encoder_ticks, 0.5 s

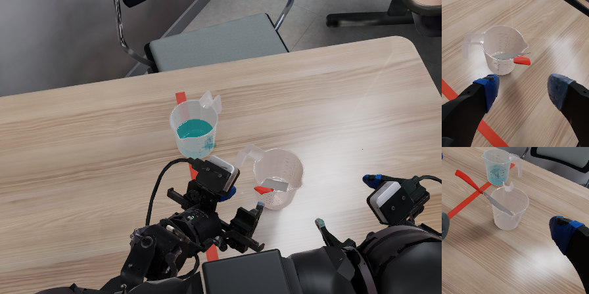R joints -51 37 16 111 21 22 22, 219 -207 203, 84 44 -32, 49 -86 10, 94. L joints 0 -10 31 109 -16 -15 41, 258 -69 185, 51 -70 -49, -74 -65 16, 47. Camera -128 46 953, 53 -10 -84, -19 -98 0
1468,2469,2233,3308,2288,2303,2302,94,2049,1931,2396,3285,1862,1882,2516,47

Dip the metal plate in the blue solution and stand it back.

1468,2469,2233,3308,2288,2303,2302,94,2011,1973,2417,3204,1884,1889,2485,35
